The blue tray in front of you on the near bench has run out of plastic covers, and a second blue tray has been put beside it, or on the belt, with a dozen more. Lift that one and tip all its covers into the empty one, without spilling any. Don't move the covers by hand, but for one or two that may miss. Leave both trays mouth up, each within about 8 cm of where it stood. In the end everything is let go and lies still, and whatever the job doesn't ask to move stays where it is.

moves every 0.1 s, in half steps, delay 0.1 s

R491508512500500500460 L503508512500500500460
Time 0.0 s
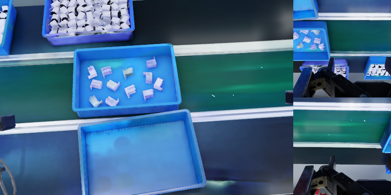C564 R601666338496587550400501491087e601629186 L404672321497589546400500493088e431627174

R481516523500500500460 L505518526500500500460
R462534548500500500460 L511536553500500500460
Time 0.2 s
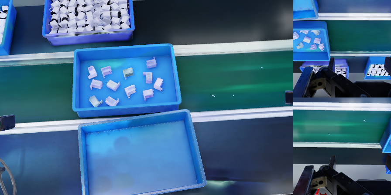C564 R601666338496587550400501491079e601628187 L404672321497589546400500493078e431627174

R443550567500498500463 L518550575500502500465
R417570592498498502479 L531570602500504498480
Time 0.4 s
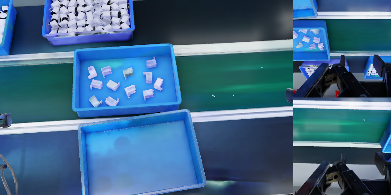C564 R599668340496586550401502490051e601626189 L404674324496588547400500493050e430624177

R399584609498498502486 L538584620498504498488
R380598620496496502500 L548598634498506496500
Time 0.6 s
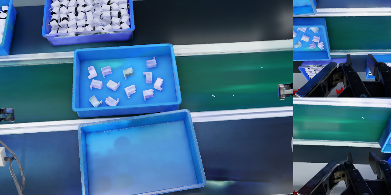C564 R593673346496586551401502489034e601621194 L406679331496588548400499494034e428619183

R368606628496494502500 L553606643498508496500
R356610625496490504500 L557606643498510496500
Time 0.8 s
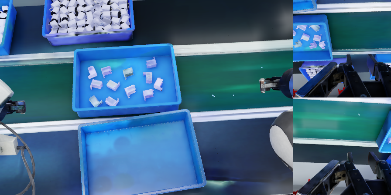C564 R585680354496586551401503487033e601614204 L409686340497588548400499496034e426612193

R348606623496486504500 L559602643498514496500
R338602612496482504500 L564596633498520496500
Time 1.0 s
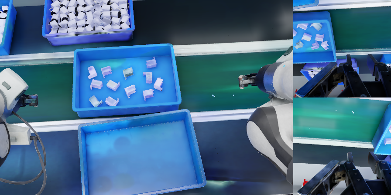C564 R574689362494586551401503484033e599607217 L413695349499588548400500499034e424606206

R333600604496478504500 L564594625500526496500
R324600586496472502500 L565588607502534496500
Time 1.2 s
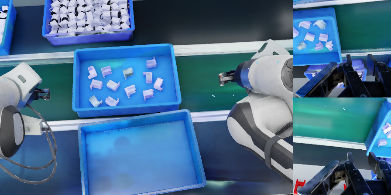C564 R563697369491586550402503478033e596602232 L418703357503588548400501504034e422602220

R320598571496466502500 L566586591504540496500
R318594547496456502500 L563572565506544498500
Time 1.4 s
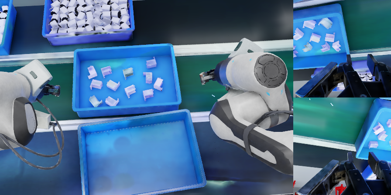C564 R550705374487587548404502470033e592601245 L424710364509588547401503513034e421601233

R372562534498466500500 L548548544506536500500
R375558520500458500500 L545538530506538500500
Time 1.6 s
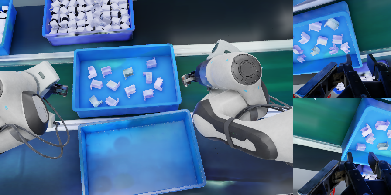C564 R537712376482587545408502461033e589601256 L429717368515587546403504524034e421601242

R421530516502472500500 L535520524506532498500
R410532502502460500500 L539524512508542496500
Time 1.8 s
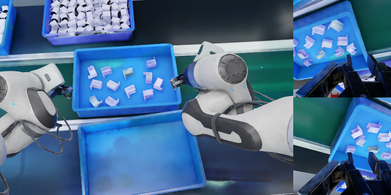C564 R529717377478588543412502452033e586602263 L432721370518587546405503532034e422602247

R432522499502468500500 L534516508506536496500
R406536487502452500500 L546526500506550494500
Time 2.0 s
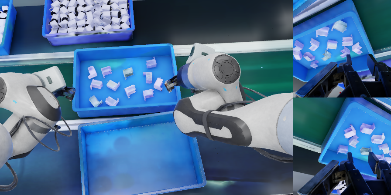C564 R523720377475588540417502444033e584603266 L434723370523586545409503541034e424602250

R401544481500442500500 L553532491508564492500
R417536486500450500500 L540522496508552494500
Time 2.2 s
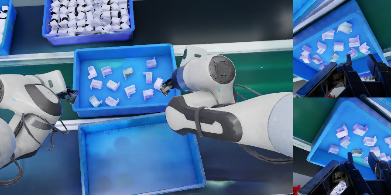C564 R518722375471588537424502435033e582604269 L438725369530585543415504552034e424602251

R415544482500442500500 L538526492508558494500
R425546480498432500500 L539528490510568492500
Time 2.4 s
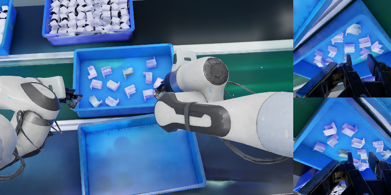C564 R511726372466588533434503425033e580605272 L441728367537584539424504565034e425603253

R427550474498420500500 L541534484510580490500
R439546481496418502500 L527536487512582491500
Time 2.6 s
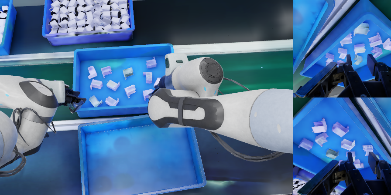C564 R506730369462589526449503414033e579607275 L445731364545583532437504578034e426603255

R449544486496420502500 L516538493512580491500
R462536494496432504500 L510536500510572492500
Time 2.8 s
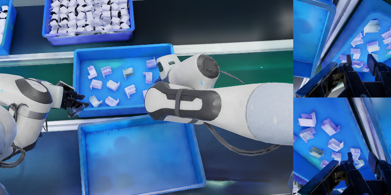C564 R502734366458589516469503405033e579608279 L447733362554581524456503590034e428604259

R470530501498440504500 L504534504508564494500
R478522503498452504500 L500528506506550498500
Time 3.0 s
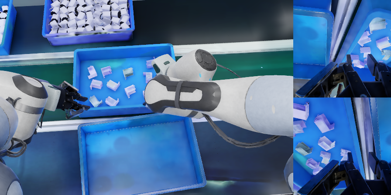C564 R500737365456589507486501401033e579610283 L448736361559579516472501596034e429606264

R484516505500462502500 L498522506504540498500
R490508506500476502500 L500512506502526500500
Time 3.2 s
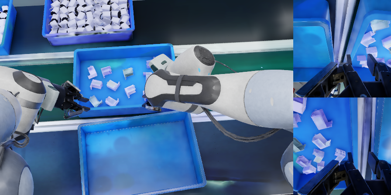C564 R499739365455589502498501400033e579612286 L448738361561578510484500599034e431608268

R492502506500486502500 L500502504502516498500
R494498504500490500500 L500496502500510498500
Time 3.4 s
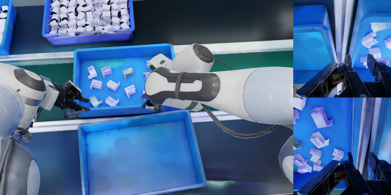C564 R498740365454589500503501400033e579613288 L448740362562578507490499599034e432610271

R496496504500494500500 L500492500500508498500
R496494504 L498492500500506498500
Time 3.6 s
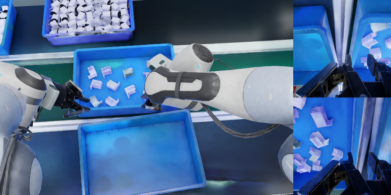C564 R498740365454589499504501400033e579613288 L448740362562578506491499600034e433610272

R498496504 L498492500
R498496504 L498494500
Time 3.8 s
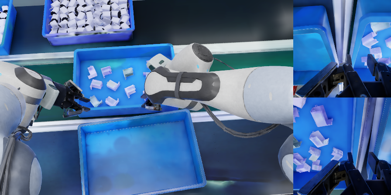C564 R498740365454589499505501400033e579613288 L448740362562578506492499600034e433610272

R500498504
hold
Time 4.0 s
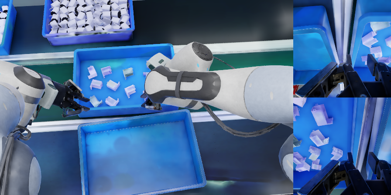C564 R498740365454589498506501400033e580613289 L448739362562578505493499600034e432610272

hold
hold
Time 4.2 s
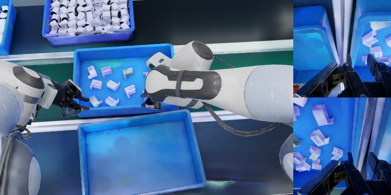C564 R498739366454589498506501400033e580613289 L448739362563578505493499600034e432610272

hold
hold
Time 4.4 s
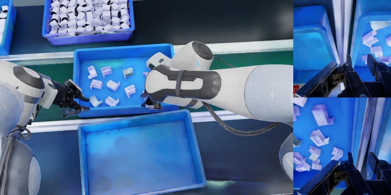C564 R498740365454589498506501400033e580613289 L448739362563578505494499600034e432610272

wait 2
R498524500 L498526500
R496546502 L498550502
R496566502 L498572502
R496578504 L500584506
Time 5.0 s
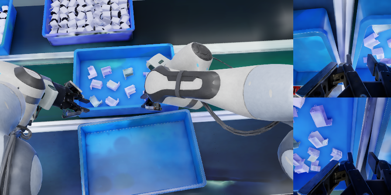C564 R498742365454589497506500400033e579614291 L448742361562578504495500600034e433611274

R496572506 L502578510
R496560508 L501566514
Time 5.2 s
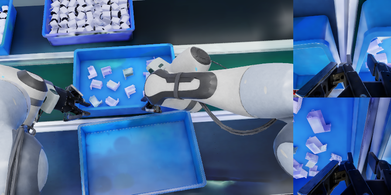C564 R498748365455589497506500400033e579617294 L448748360563578503495500600034e434614277

R494536508 L501540518
R494516508 L501520518504494500500
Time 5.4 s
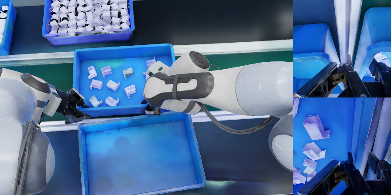C564 R498753365455589496506499400033e579619297 L448753360562578502496501600034e435616281

R496502506 L501504518504494500500
R498498504 L501498514506494498500
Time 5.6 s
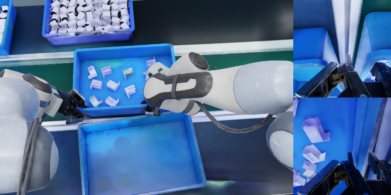C564 R497754365454589496506499400033e578620299 L448755360562578501496502600034e436617282

L501496512506494498500
L502498510504494498500
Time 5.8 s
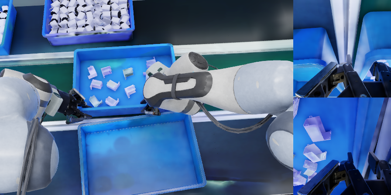C564 R497754366454589497506500400033e578620299 L448755361562578502496501600034e436617282

L500500508504494500500
L500500504
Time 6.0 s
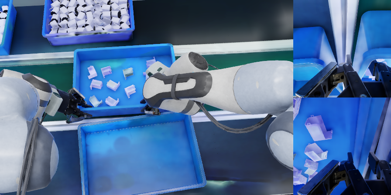C564 R497754366454589498506501400033e578620299 L448755362563578503494500600034e436617282

R502502496
R504502496 L500500496
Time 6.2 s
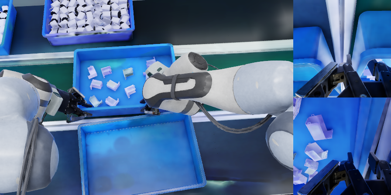C564 R497754366454589498507501400033e578620299 L448755363562578505493499600034e436617282

R504502496 L500500494
R504502496 L500500494
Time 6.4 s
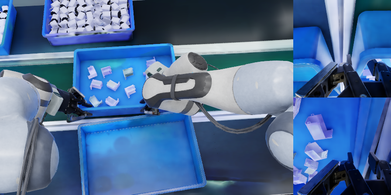C564 R497754366454589498507501400033e578620298 L448755363562578505493499600034e436617282

R504500496 L500500494
L500498494
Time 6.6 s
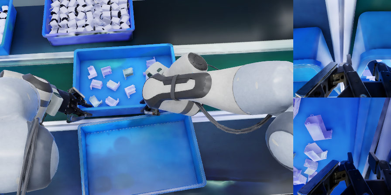C564 R497754366454589498507501400033e578620299 L448755363562578505493499600034e436617282

L502498496
L502496498
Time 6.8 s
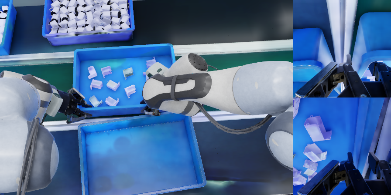C564 R497754366454589498507501400033e578620299 L448755362562578505493499600034e436617282

L502494500
L502494500
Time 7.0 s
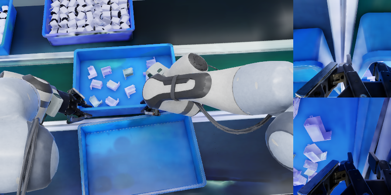C564 R497754366454589498506501400033e578620298 L448755362562578505493499600034e436617282

R500496500500500500466 L502496500500500500466
R502498500500500500466 L502496500500500500466
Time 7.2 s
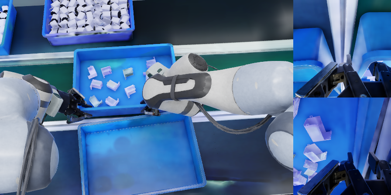C564 R497754366454589498506501400033e578620298 L448755362562578505493499600033e436617282

R502498500500500500467 L500498498500500500468
R500498500500500500483 L500500498500500500484
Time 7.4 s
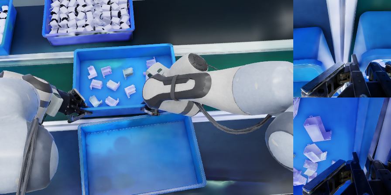C564 R497754366454589498506501400014e578620298 L448755362562578505493499600013e436617282

R500498498500498500488 L500500498498500500489
R500498498500498500488 L500500498498500500489
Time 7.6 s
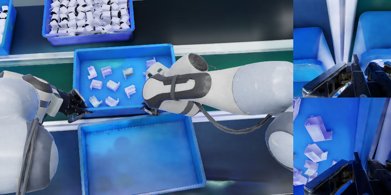C564 R497754366454589498506501400012e578620298 L448755362562578505493499600011e436617282

R500482504498498500488 L500484504496500500489
R500466508496498500490 L500468508494500500490
R499432522492498500490 L499434522490500500490
R498402536488500499490 L496404536486502499490
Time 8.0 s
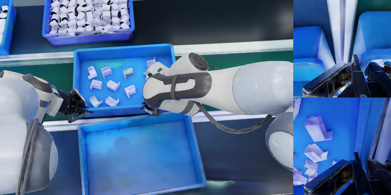C564 R497753366454589497506500400012e578620298 L448754362562578505493500600011e436617281

R493364558484500497490 L493366558482502497490
R490336574482500497490 L490342574478502497490
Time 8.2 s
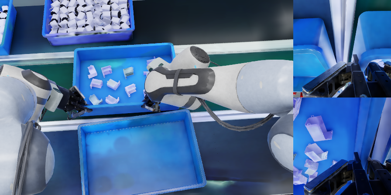C564 R498748367454588493507496400012e579618296 L448748364562578502493504600011e435615280

R488322582474500497490 L486328579470502497490
R486320583468500494490 L486326581462502498490
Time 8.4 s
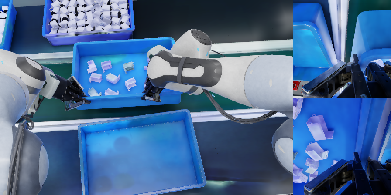C564 R498737371454588488507490401012e580616294 L449737368563577498493509599011e433614278

R488330582466500494490 L486336577460502500490
R488346582466500494490 L486348577458502502490
